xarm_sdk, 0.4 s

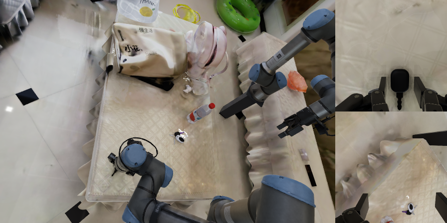R 2 -20 324, 7 41 -91, 14 90 42, 88. L 497 508 10, 0 0 -100, -100 -3 0, 40. Camera 544 692 945, -6 -53 -84, -77 -52 38
right.set_servo_cartesian([1.8, -20.4, 323.6, 155.4, 0.0, 170.9])
right.set_gripper_position(850)
left.set_servo_cartesian([497.0, 508.2, 10.3, -179.7, -0.1, -88.0])
left.set_gripper_position(384)

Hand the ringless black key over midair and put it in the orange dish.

right.set_servo_cartesian([1.7, -20.3, 323.8, 155.4, 0.0, 170.9])
left.set_servo_cartesian([497.1, 508.1, 2.8, -179.7, -0.1, -88.0])
left.set_gripper_position(1)
